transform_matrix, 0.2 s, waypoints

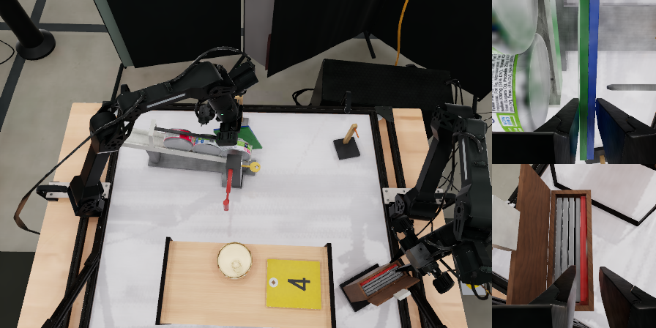R -172 -363 183, -27 48 -83, 88 47 -1, 16. L 204 31 159, -2 -28 -96, 100 -7 0, 10. Camera -303 12 1066, 40 -1 -92, 2 -100 1
right matrix: -0.385 0.882 -0.272 -0.172 0.737 0.471 0.484 -0.363 0.555 -0.014 -0.832 0.183; gripper: 0.016
left matrix: 0.063 0.998 -0.022 0.204 0.957 -0.066 -0.282 0.031 -0.283 -0.004 -0.959 0.159; gripper: 0.010

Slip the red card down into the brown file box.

right matrix: -0.385 0.882 -0.273 -0.172 0.738 0.472 0.483 -0.363 0.555 -0.015 -0.832 0.183
left matrix: 0.063 0.998 -0.023 0.204 0.955 -0.067 -0.288 0.026 -0.288 -0.003 -0.957 0.158; gripper: 0.000
